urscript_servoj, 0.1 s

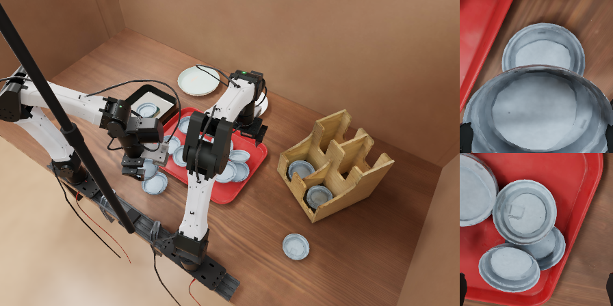R joints 12 119 107 -79 0 -2, 384 -171 142, -2 0 -100, 23 -97 0, 95. L joints -57 82 55 -60 0 4, 134 48 106, 3 -5 -100, -87 -50 0, 87. Camera -165 -501 965, 48 33 -81, 57 -82 0
servoj([0.2075, 2.0708, 1.8603, -1.3861, 0.0016, -0.0376]) # right
rq_move(0) # right
servoj([-0.9863, 1.4368, 0.9619, -1.0450, 0.0061, 0.0771]) # left
rq_move(22) # left

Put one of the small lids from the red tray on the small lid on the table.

servoj([-0.9965, 1.4167, 0.9144, -0.9968, -0.0063, 0.0330]) # left
rq_move(32) # left
